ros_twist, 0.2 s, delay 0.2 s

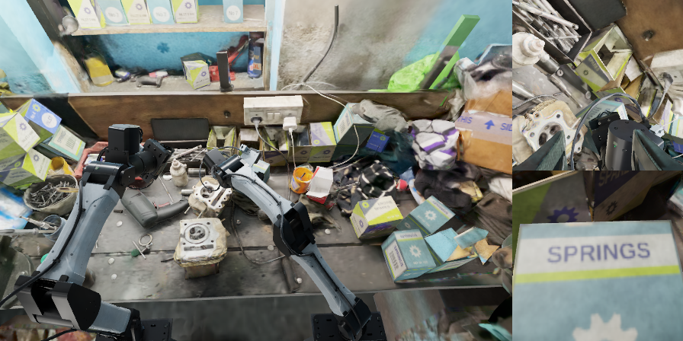R 491 -37 88, 57 -41 -71, -53 -85 6, 82. L 420 208 291, 69 -30 -66, 41 -58 70, 44. Camera -98 -24 965, 57 -3 -82, -3 -100 1

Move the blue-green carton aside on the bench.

right_twist: {linear: {x: -0.005, y: 0.010, z: 0.047}, angular: {x: 0.30, y: -0.23, z: 0.01}}
right_gripper: {position: 0.077}
left_twist: {linear: {x: 0.000, y: 0.000, z: 0.000}, angular: {x: 0.00, y: 0.00, z: 0.00}}
left_gripper: {position: 0.044}
